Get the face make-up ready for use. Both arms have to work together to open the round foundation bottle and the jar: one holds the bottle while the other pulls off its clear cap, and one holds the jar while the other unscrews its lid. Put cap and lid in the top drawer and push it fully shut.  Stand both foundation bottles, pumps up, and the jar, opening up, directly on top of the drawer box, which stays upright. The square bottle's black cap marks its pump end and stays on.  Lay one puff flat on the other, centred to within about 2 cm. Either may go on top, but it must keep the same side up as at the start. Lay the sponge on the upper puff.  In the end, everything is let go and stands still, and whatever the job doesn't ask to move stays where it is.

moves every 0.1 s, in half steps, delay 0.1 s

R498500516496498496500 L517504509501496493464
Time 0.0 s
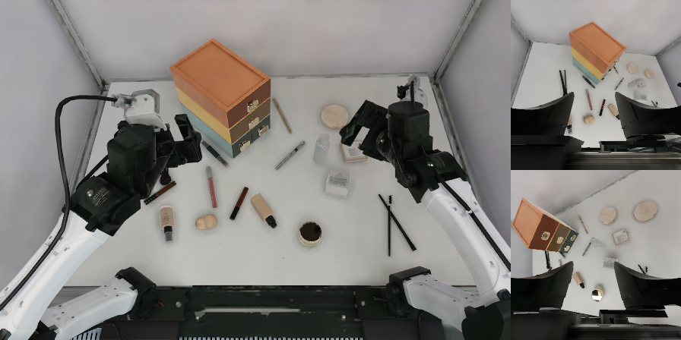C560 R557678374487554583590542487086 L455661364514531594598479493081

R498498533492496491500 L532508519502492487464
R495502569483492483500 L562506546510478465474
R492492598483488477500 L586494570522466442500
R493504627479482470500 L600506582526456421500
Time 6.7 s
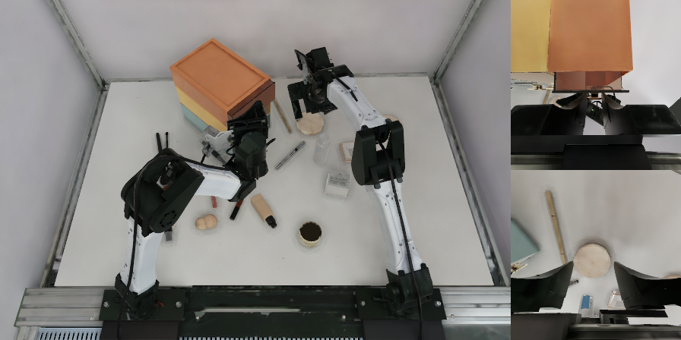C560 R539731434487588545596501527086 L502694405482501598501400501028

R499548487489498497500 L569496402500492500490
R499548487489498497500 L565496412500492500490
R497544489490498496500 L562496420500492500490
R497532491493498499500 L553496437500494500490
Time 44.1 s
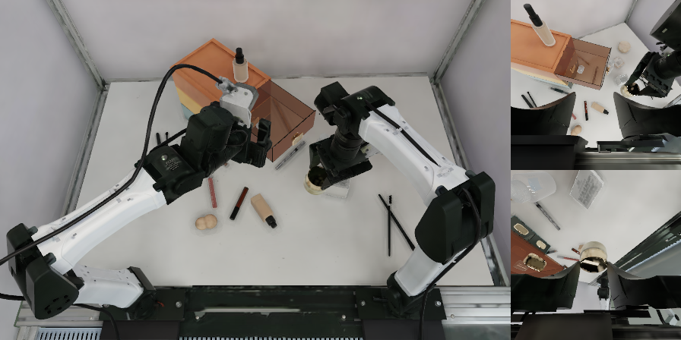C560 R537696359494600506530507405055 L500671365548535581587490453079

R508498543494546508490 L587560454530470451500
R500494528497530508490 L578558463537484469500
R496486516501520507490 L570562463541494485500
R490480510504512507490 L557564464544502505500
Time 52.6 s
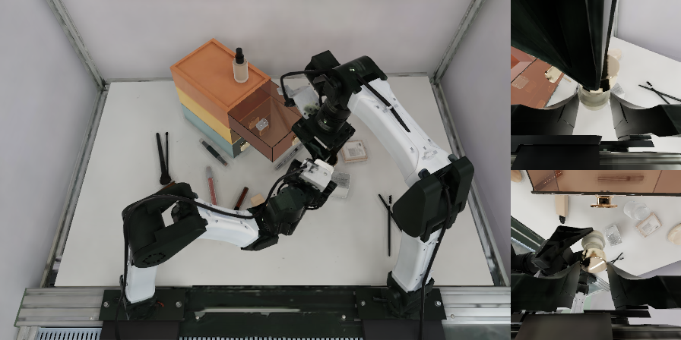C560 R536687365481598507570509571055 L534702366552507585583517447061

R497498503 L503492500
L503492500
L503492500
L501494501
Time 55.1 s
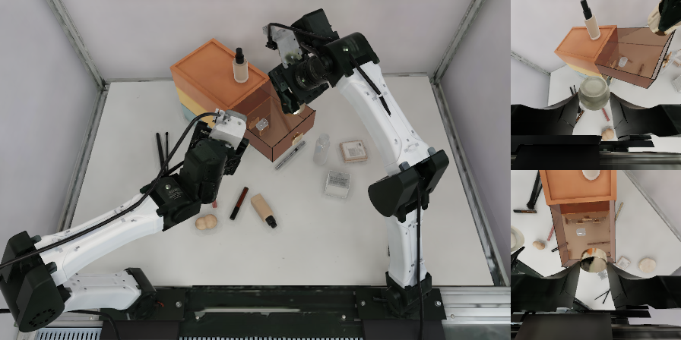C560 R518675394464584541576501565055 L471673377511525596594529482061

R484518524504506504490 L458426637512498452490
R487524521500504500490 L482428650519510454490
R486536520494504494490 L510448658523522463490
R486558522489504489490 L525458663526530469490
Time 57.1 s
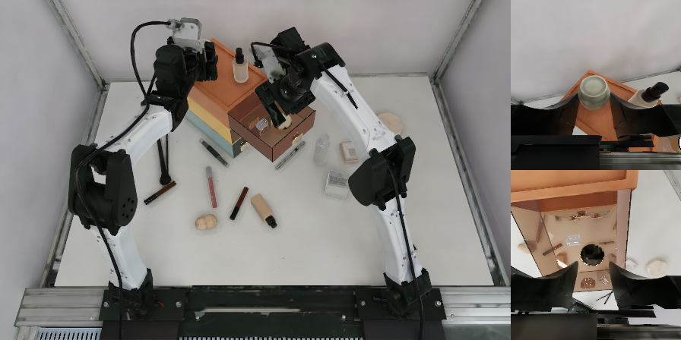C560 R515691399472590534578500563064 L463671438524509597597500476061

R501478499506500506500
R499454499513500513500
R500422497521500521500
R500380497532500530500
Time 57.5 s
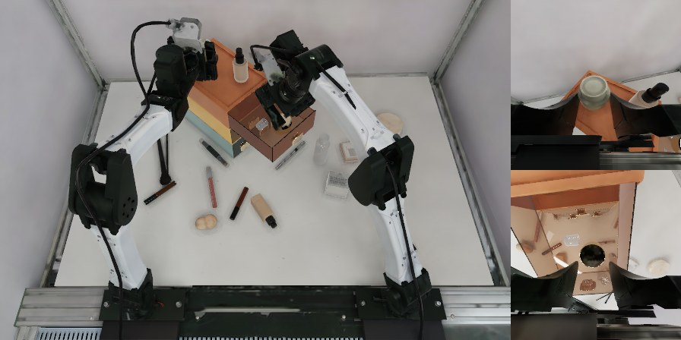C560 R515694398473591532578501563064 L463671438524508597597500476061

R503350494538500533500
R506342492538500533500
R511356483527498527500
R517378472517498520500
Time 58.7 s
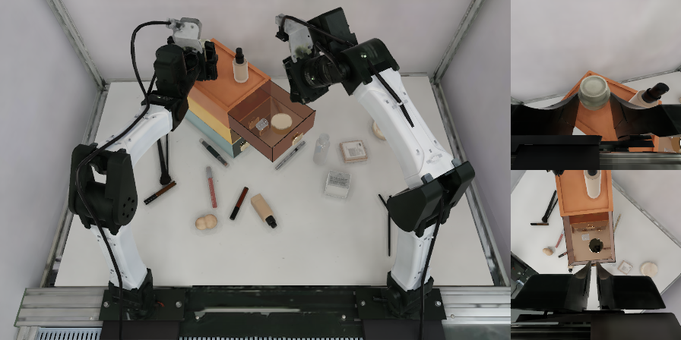C560 R520663392452570553577504564010 L463671438524508597597500476060

R519444485552488539500
R521450479553488537500
R523464469553488534500
R523474463555486533500
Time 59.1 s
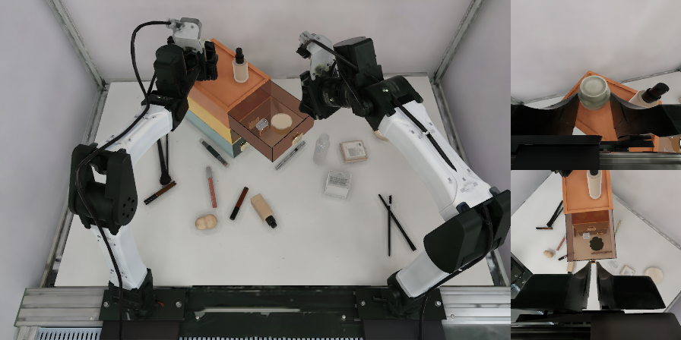C560 R525666385443556560575505566010 L463671438524508597597500476060

R524492456555486530500
R527506451552486527500
R519516462548488523500
R512520475544490519500
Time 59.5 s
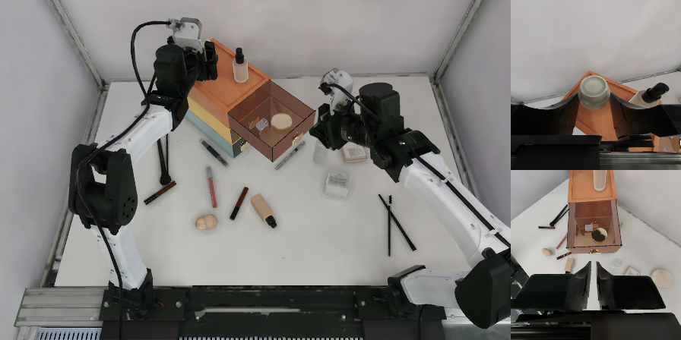C560 R531678374436541565572504569010 L463671438524508597597500476060

R497536503531492512500
R490556521517496506500
R484548532510496502500
R481544535507498499500
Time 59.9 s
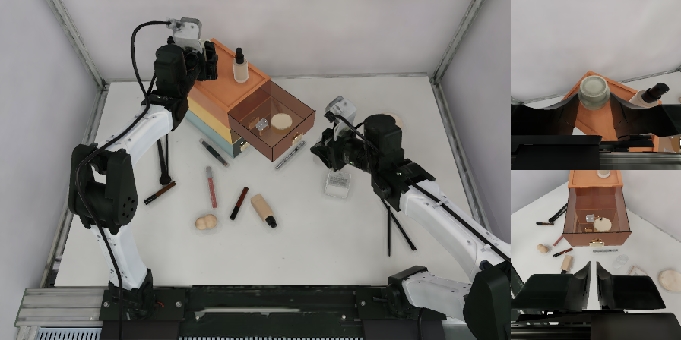C560 R531689374435539565572504569010 L463671438524508597597500476060

R487516527510498499500
R493494518513498502500
R497480511516498502500
R498480510514498503500
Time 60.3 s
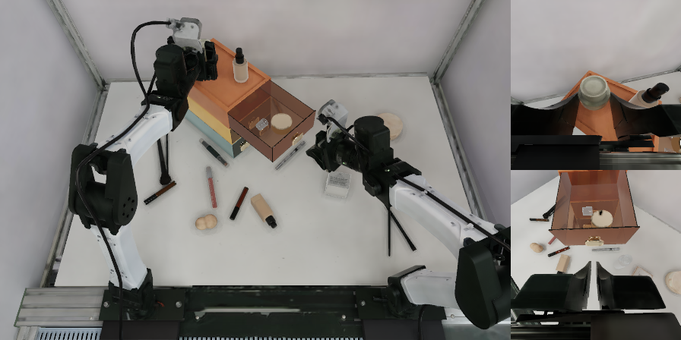C560 R529694376435541565572504569010 L463671438524508597597500476060

R499482507513498502500
R499484507513498502500
R500486506510498502500
R500490503508498500500
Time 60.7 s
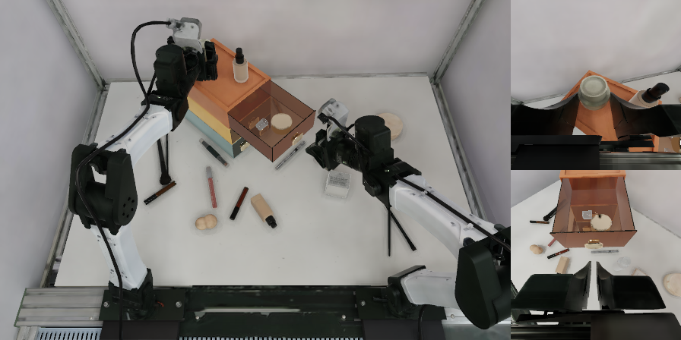C560 R529692377435538566572502570010 L463671438524508597597500476060

R500492500506498500500
R501494499
R500496497
R500494497
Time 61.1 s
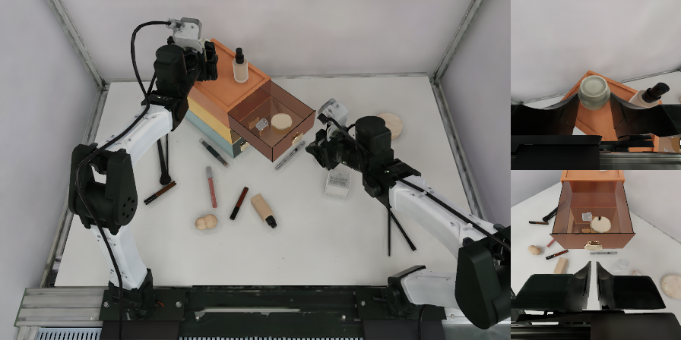C560 R529692377435537566571501570010 L463671438524509597597500476060

R500496497
hold
hold
hold
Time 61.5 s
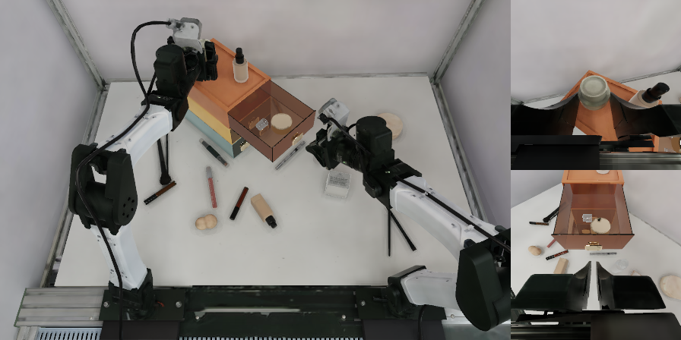C560 R529691377434536566571500570010 L463671438524509597597500476060

hold
R491502508
R483502517
R473502527
R463500536
R456488543
R457480548506504503500
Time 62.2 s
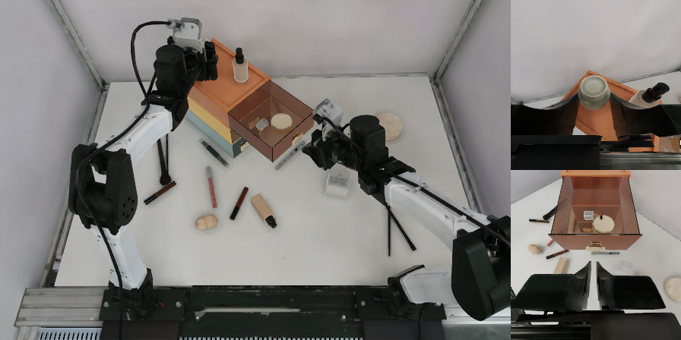C560 R525694380433539564569501572010 L463671438524509597597500476060

R454476556506506503500
R447480563506506503500
R434474581506508506500
R424466594508508509500
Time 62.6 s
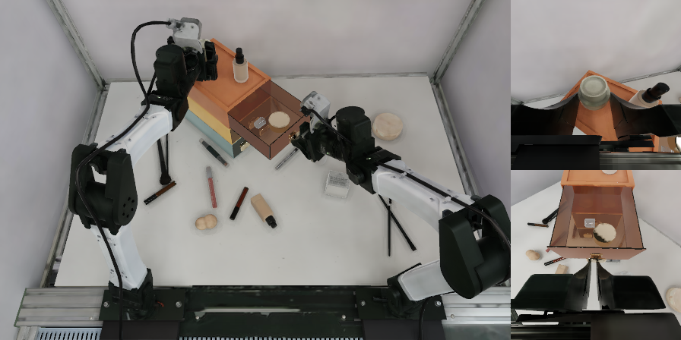C560 R517694387433539563569501573010 L463671438524509597597500476060

R420470595506510509500
R420474593504508507500
R423478584504508504500
R424486580503506503500
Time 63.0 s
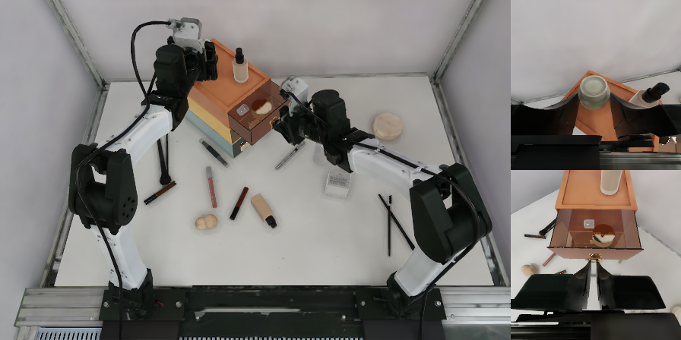C560 R507693399433537564569501572010 L463671438524509597597500476060

R433490569
R441494560
R456496546499506501500
R464496535497506500500
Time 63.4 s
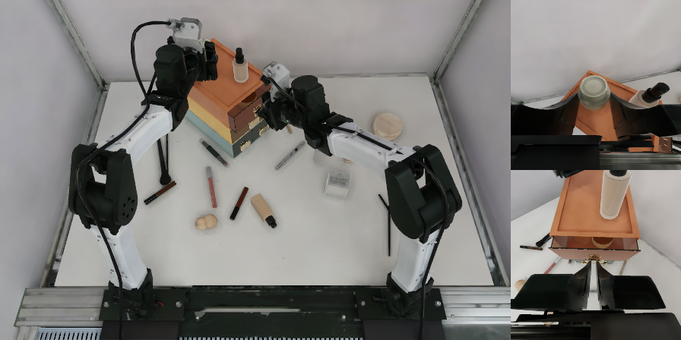C560 R498692408432536564569500573010 L463671438524509597597500476060

R473498527497506500500
R476500521496506501500
R481502515496506501500
R486504511496506501500
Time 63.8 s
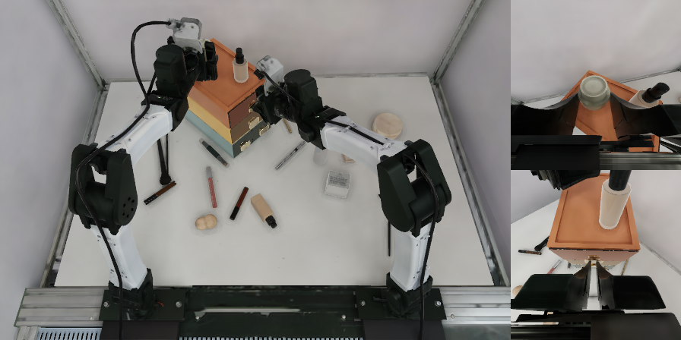C560 R496691410433536565569499572010 L463671438524509597597500476060

R487504510496506501500
R489504508497506500500
R487504507
R489504508
R489504506
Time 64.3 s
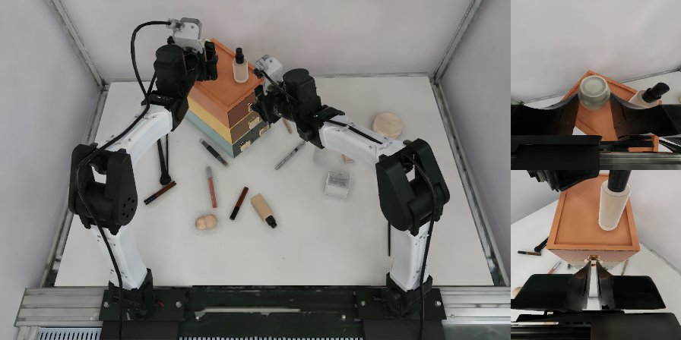C560 R495691411434537565570500571010 L463671438524509597597500476060

R491504506
R510498485501500504500
R530490465503498506500
R550486440506496506540
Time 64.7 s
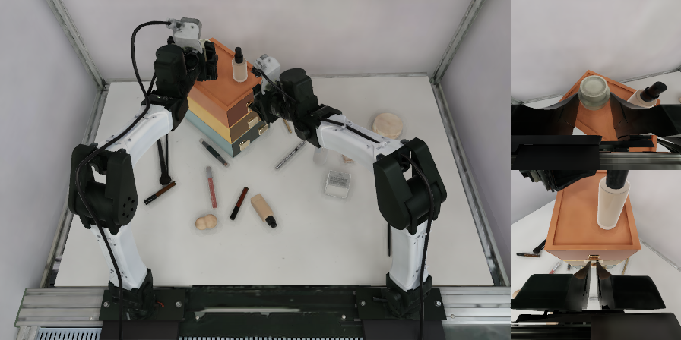C560 R496694411435538566572501570010 L463671438524509597597500476060

R567472420508494506540
R555474404501484496537
R534492391492474483510
R496498375486456469506
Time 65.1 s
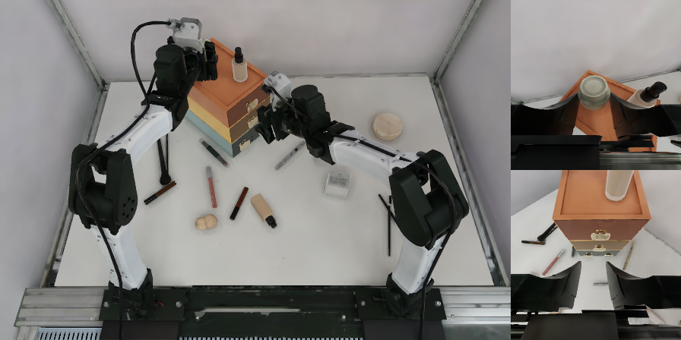C560 R502693398433540563569501572057 L463671438524509597597500476060

R468510353481440457500
R432510328486420457500
R414490324496408467500
R417514332499406473500
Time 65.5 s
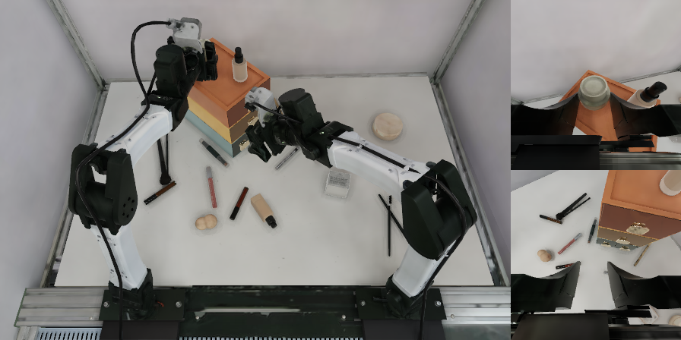C560 R489694375426557534539496592057 L463671438524509597597500476060

R421542339499406473500
R425572355490416462500
R428596366485424448500
R437602393486440449500
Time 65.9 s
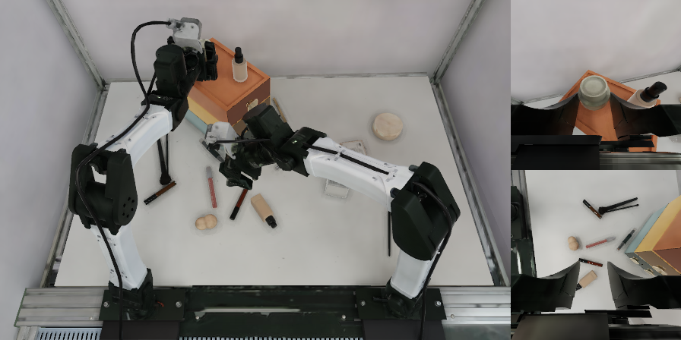C560 R472702356429570504500495600057 L463671438524509597597500476060

R453598417489452457500
R486590446492470469500
R506580472495484477500
R519550487497492486500
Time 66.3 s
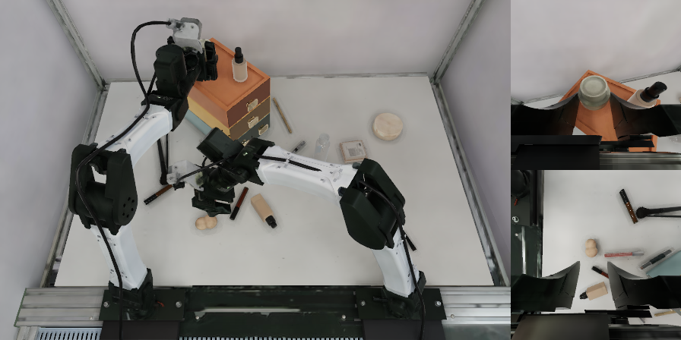C560 R465715347440579491485500599057 L463671438524509597597500476060

R518522496499494493500
R517510495499494496500
R518508493499494496500
R517508495499494496500
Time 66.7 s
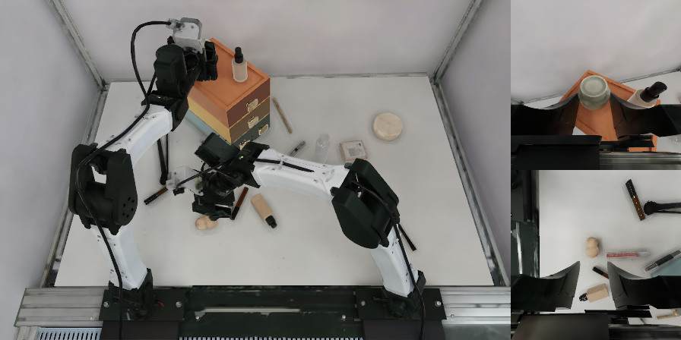C560 R465717347441580491485500599057 L463671438524509597597500476060

R518508493499494496500
R518508493499496496500
R516508493
R514506494
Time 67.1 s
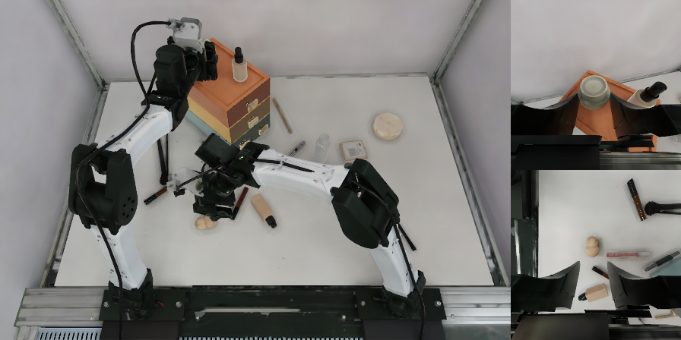C560 R467718347442581490483500598057 L463671438524509597597500476060

R509498497
R504494499
R500492500
R500490500
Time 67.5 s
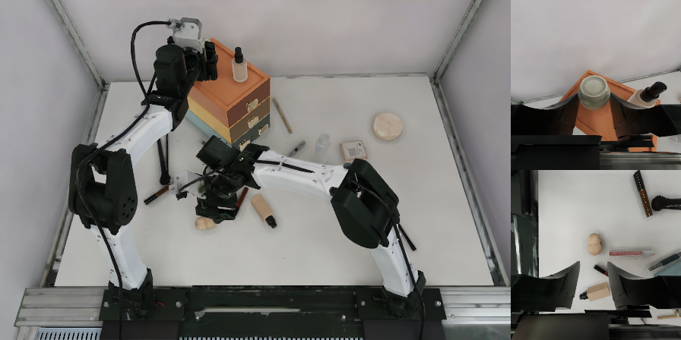C560 R468720346444582489482501598057 L463671438524509597597500476060

R497488500
R497488500
R497488500
R497488500
R497490500
R497494500
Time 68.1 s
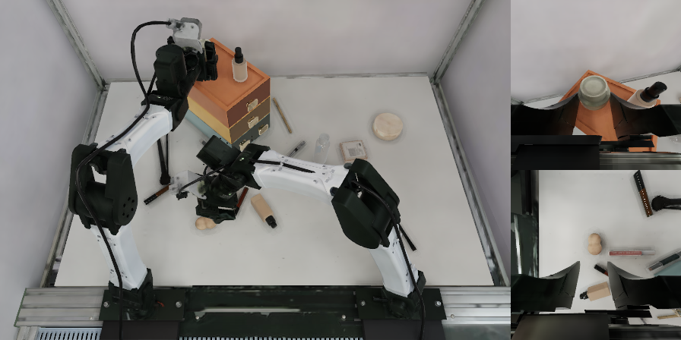C560 R468719346443582489482501598057 L463671438524509597597500476060

R497498500
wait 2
R492520500500498500500
R483540500500494497500
R470566504503492497500
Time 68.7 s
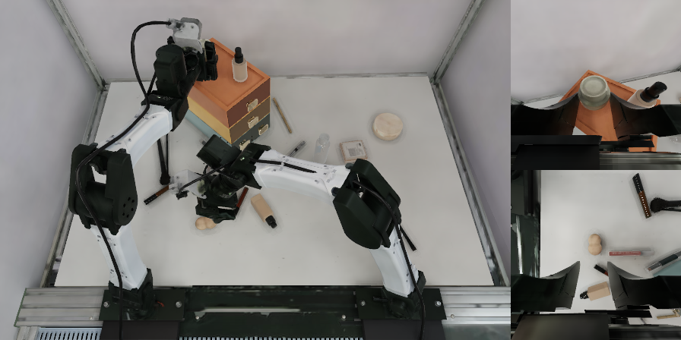C560 R467718346443581489482500598057 L463671438524509597597500476060

R460590508504490496500
R463602502501490493500
R469594494500492492500
R472564494503494497500
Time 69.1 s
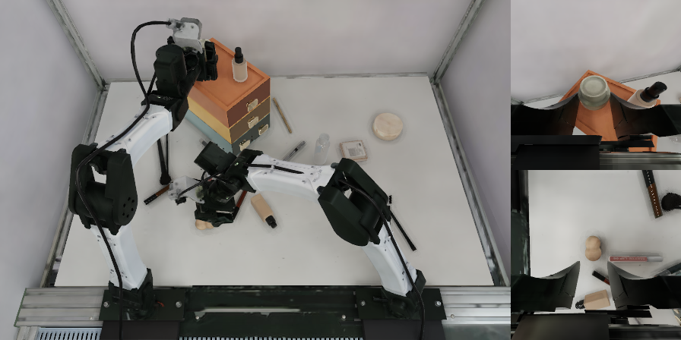C560 R466730346446583486479503598057 L463671438524509597597500476060

R470544495506494500500
R475532500506496500500
R483534500
R487534498
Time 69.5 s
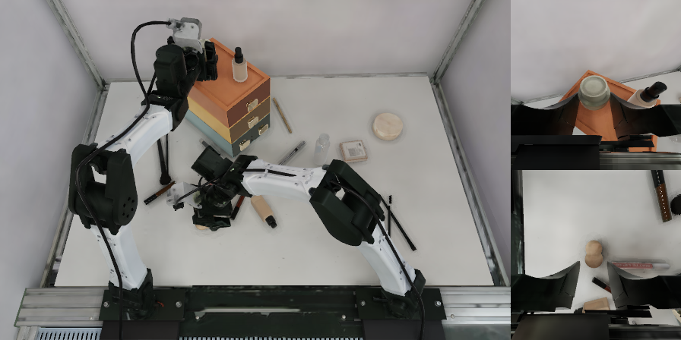C560 R464732346445583486478502598057 L463671438524509597597500476060

R487530501
R489530500
R489530500
R490528498
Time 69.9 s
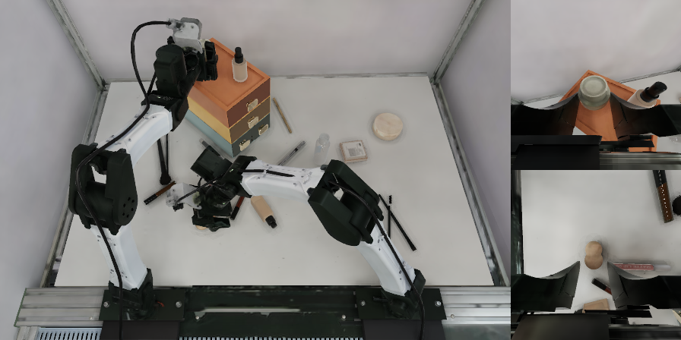C560 R463734345446583486478502597057 L463671438524509597597500476060

R493516501
R494500506504500501472 L500514506
R496492510503500503472 L500530511
R497492508503500503480 L501544513
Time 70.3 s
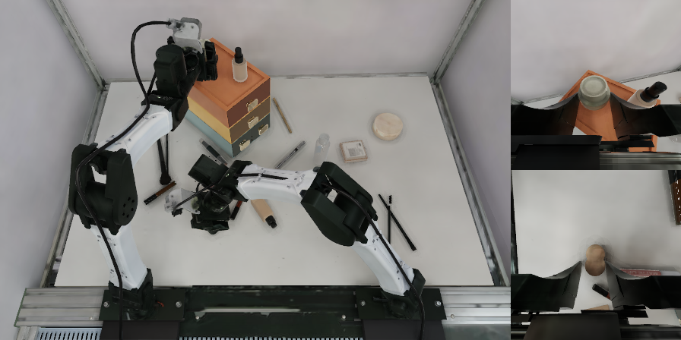C560 R462736345447584486477502597032 L463671438524509597597500476060

R500492506 L500554514
R503494503 L498552510
R504494501 L496550504
R510466499499502499500 L496540501
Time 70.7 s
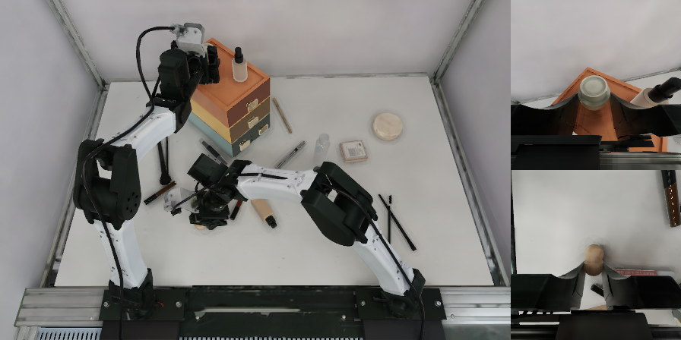C560 R462736345447584486476501597031 L464678440524509597597500476060

R517440497497502497500 L496534499
R526398495497502494500 L496526499
R533362490497502494500 L496524499
R545360495499510490500 L496522499
